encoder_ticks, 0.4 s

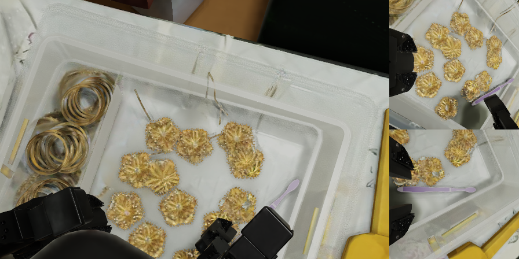R joints 24 -11 41 -114 -52 13 -77, 196 -66 73, 37 -20 -91, -50 -87 -1, 39. L joints 44 34 -11 -136 -15 44 -32, 173 164 99, 29 -40 -87, -81 -59 0, 0. Camera 162 5 977, 21 6 -98, 26 -96 0
2319,1921,2519,755,1457,2196,1174,39,2552,2435,1927,498,1880,2554,1684,0

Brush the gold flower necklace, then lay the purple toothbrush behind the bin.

2307,1922,2514,773,1449,2196,1182,32,2547,2435,1922,499,1878,2557,1685,0
